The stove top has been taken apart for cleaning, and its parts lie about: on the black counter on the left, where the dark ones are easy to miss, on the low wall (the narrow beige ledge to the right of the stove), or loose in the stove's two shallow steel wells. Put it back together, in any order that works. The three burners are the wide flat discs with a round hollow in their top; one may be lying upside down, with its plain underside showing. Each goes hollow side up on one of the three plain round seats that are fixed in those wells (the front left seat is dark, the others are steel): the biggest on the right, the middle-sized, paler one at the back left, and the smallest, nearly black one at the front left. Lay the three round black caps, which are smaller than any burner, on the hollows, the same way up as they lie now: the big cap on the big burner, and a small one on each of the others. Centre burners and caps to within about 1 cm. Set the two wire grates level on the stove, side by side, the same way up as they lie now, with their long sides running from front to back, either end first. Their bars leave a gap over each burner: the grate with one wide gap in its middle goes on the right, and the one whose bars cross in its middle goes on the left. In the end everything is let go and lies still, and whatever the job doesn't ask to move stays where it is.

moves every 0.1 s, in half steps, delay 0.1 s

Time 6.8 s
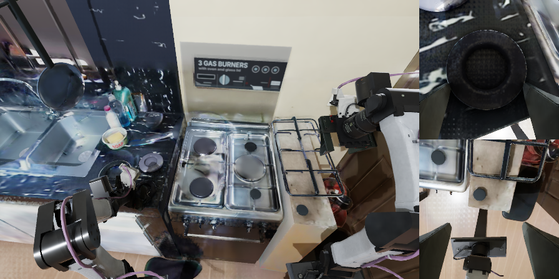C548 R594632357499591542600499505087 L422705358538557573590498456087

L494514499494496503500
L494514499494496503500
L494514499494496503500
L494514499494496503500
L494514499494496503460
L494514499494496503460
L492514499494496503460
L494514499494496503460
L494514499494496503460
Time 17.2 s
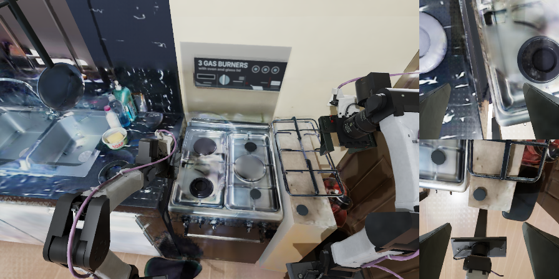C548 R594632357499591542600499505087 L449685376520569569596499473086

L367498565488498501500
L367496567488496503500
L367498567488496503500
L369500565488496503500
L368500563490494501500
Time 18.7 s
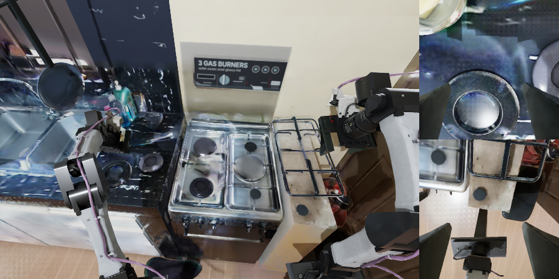C548 R594632357499591542600499505087 L392689404504582557600501493086

L499520492496502496500
L499520492496502496500
L499520492496502496500
L499520492496502496500
L501520492496502496500
L501518492496502496500
L503514494
L503510494
L503508494
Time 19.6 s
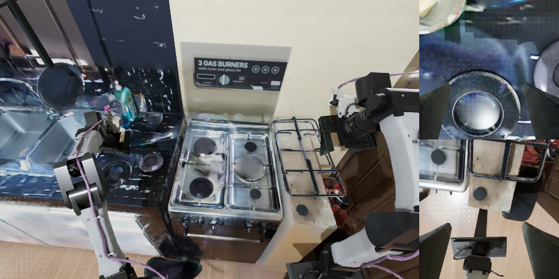C548 R594632357499591542600499505087 L391690403505582556600499492086

L503508494
L503508494
L503508494
L503510494
L503510494
L503508494
L503508494
L503508494
L503508494
L503508494
L501508494
L500506496
L500504498
L500504498
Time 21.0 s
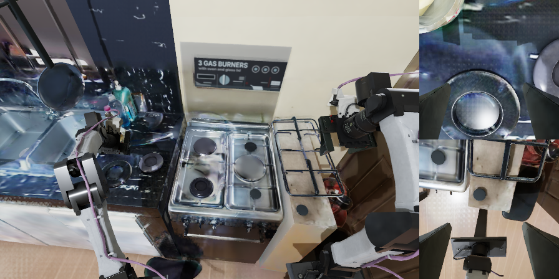C548 R594632357499591542600499505087 L391691403506583556600499492086

L500504498
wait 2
L491516509498500500469
L484530520498500500469
L476538531500500500482
L473528537
L478514534508500503500
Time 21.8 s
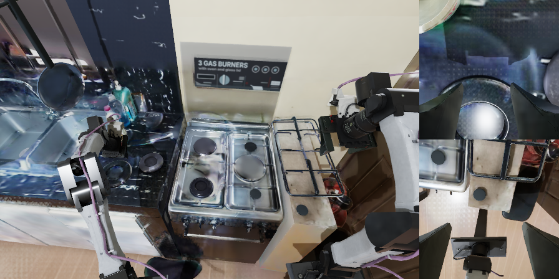C548 R594632357499591542600499505087 L390700404507585552600497492056

L485506528507502505500
L491500523508502503500
L494500519508502503500
L494490519508500503500
L496488514506500503500
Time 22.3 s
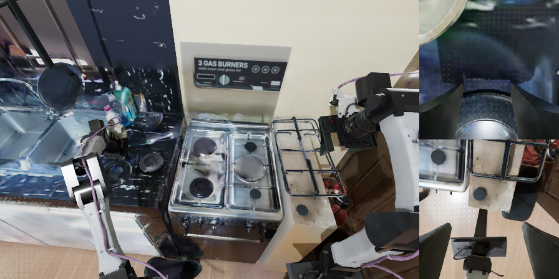C548 R594632357499591542600499505087 L388705407507584553600497491056

L497490510
L497490510
L497490510
L497490510
L497490510
L497490508
L497490508
L497490508
L497490508
L497490508
L497490508
L497490508
L497490508
L497490508
L497490508
L497490508
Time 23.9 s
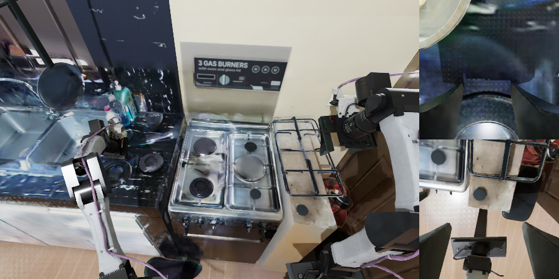C548 R594632357499591542600499505087 L387705407507584554600498491056

L499492506
L500496502
hold
L500498486
L498498470
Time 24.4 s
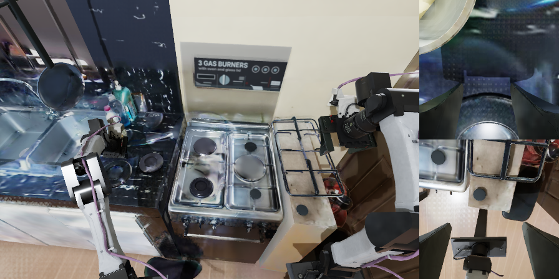C548 R594632357499591542600499505087 L387704409506583556600499491056

L498502447
L498490435
L498492431
L498492431
L498490431
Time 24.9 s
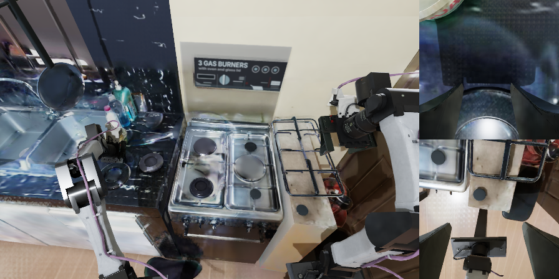C548 R594632357499591542600499505087 L386705401506582556600498492056

L498490431
L498490431
L498490431
L498492431
L500492432
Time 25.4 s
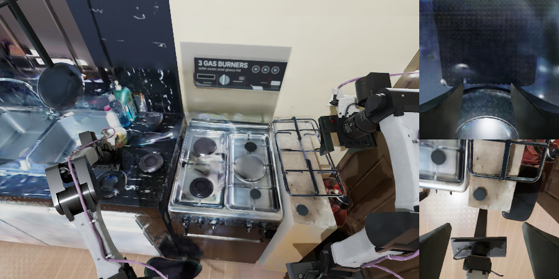C548 R594632357499591542600499505087 L385705390506583556600498492056

L502490436
L503490438
L503490444
L504492448
L504490462
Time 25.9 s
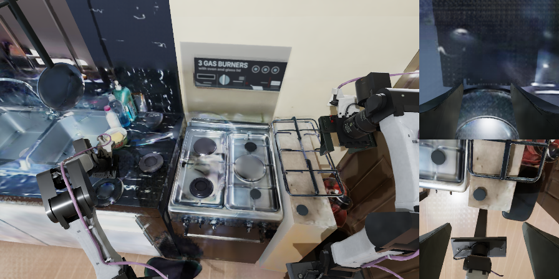C548 R594632357499591542600499505087 L384705381506583555600498492056

L505490472
L507490479
L507490479
L507490479
L507490479
L507490479
L507490479
L504490486
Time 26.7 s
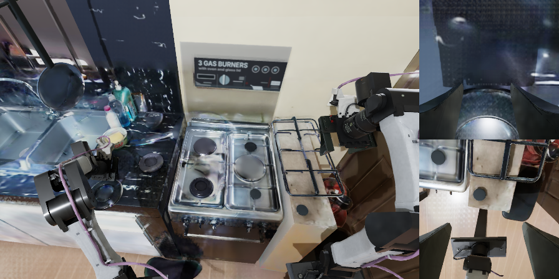C548 R594632357499591542600499505087 L384705379506583555600498491056

L503490488
L503490488
L503490488
L503490488
L503490488
L503492492
L502494496
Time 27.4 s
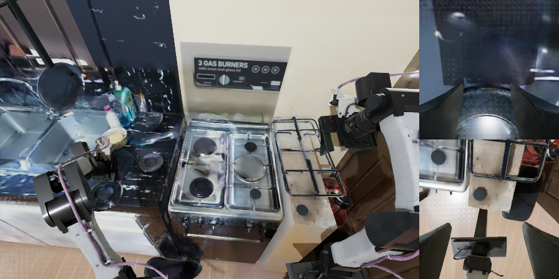C548 R594632357499591542600499505087 L384705378506583555600498491056

L502496498
L502498498
L502496498
L502498498
L502496498
L502498498
L502496498
L502496498
L502496498
L504472515
L504448531
L501406544
L493372556509498505500
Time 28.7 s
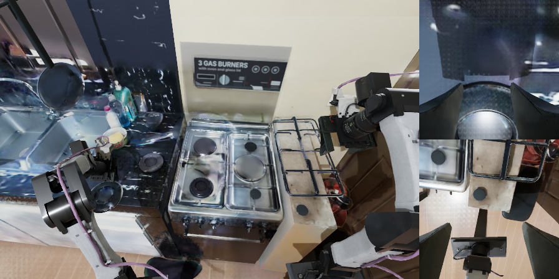C548 R594632357499591542600499505087 L385701377508585552600496491056

L490382515520480482500
L485396474531462459500
L482436429536446434500
L483476403538436414500
L498506395538436402500
